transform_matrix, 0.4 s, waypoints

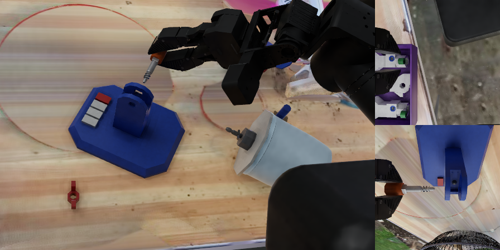R 571 -5 113, 36 62 -70, 35 61 71, 21. L 279 373 84, 0 0 -100, 24 97 0, 27. Camera 4 201 850, 48 -26 -84, -16 -96 21
right matrix: -0.866 0.351 0.356 0.571 0.500 0.607 0.618 -0.005 0.000 0.713 -0.701 0.113; gripper: 0.021
left matrix: -0.971 0.238 0.002 0.279 0.238 0.971 -0.001 0.373 -0.002 -0.001 -1.000 0.084; gripper: 0.027

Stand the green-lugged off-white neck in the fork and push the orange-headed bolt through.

right matrix: -0.867 0.351 0.355 0.571 0.499 0.608 0.618 -0.005 0.001 0.713 -0.702 0.113; gripper: 0.010
left matrix: -0.972 0.237 -0.005 0.278 0.237 0.972 -0.001 0.371 0.004 -0.003 -1.000 0.050; gripper: 0.023
